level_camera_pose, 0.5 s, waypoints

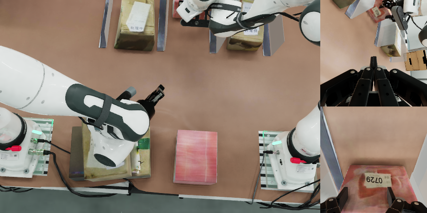R 156 1067 798, 4 89 46, -100 1 7, 71. L 11 975 391, 45 43 78, 56 -82 13, 1. Camera 1160, 1 95 31, 100 -1 0
R539767450504589546400501507071 L503744348545543578556418513001

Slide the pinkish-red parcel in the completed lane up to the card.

R537768459503587549400500505071 L503744348545543578556418513000
